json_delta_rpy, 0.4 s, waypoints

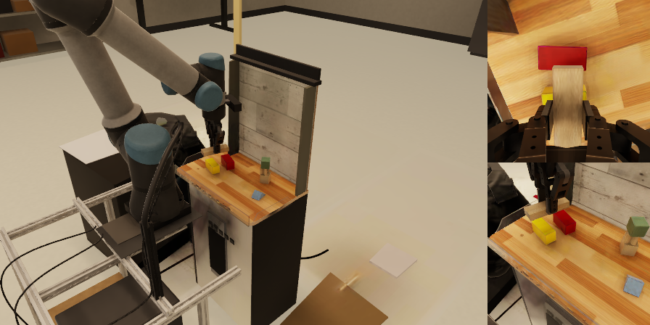R 281 92 94, -1 0 -100, -31 -95 1, 26. Camera -397 -818 713, 57 64 -52, 75 -66 0

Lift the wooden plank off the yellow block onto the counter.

{"arm": {"position": {"x": 0.9, "y": -48.0, "z": -25.1}, "rotation": {"roll": -0.1, "pitch": -0.4, "yaw": -5.9}, "grip": 0.00}}
